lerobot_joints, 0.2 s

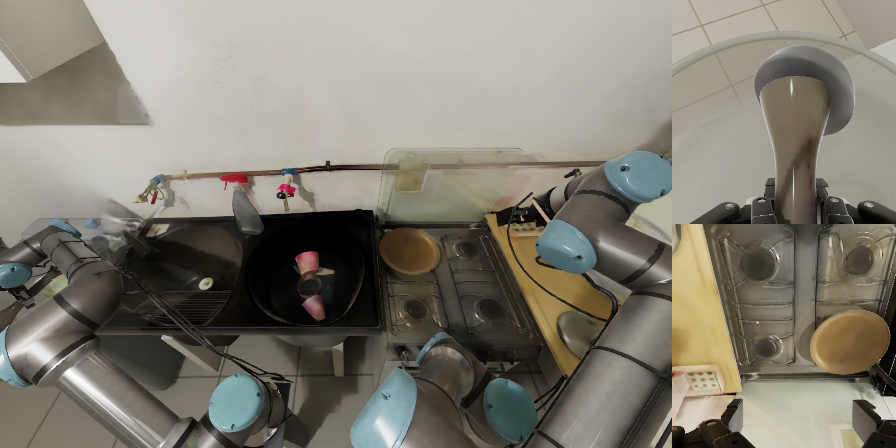R joints 44 -128 110 -95 -71 -41, 369 -372 441, 49 -3 -87, 2 100 -2, 87. L joints 149 -30 39 -109 -74 87, 291 1182 92, -16 28 -95, 47 87 18, 32. Camera -106 58 970, 66 4 -75, 3 -100 -2
{"right_j1.pos": 44.2, "right_j2.pos": -127.7, "right_j3.pos": 110.2, "right_j4.pos": -94.9, "right_j5.pos": -70.6, "right_j6.pos": -41.2, "right_grip.pos": 100, "left_j1.pos": 148.7, "left_j2.pos": -29.6, "left_j3.pos": 38.9, "left_j4.pos": -108.6, "left_j5.pos": -73.7, "left_j6.pos": 86.6, "left_grip.pos": 37}

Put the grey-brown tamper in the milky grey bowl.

{"right_j1.pos": 44.2, "right_j2.pos": -127.7, "right_j3.pos": 110.2, "right_j4.pos": -94.9, "right_j5.pos": -70.6, "right_j6.pos": -41.2, "right_grip.pos": 100, "left_j1.pos": 148.6, "left_j2.pos": -29.0, "left_j3.pos": 40.2, "left_j4.pos": -110.3, "left_j5.pos": -73.6, "left_j6.pos": 86.7, "left_grip.pos": 0}
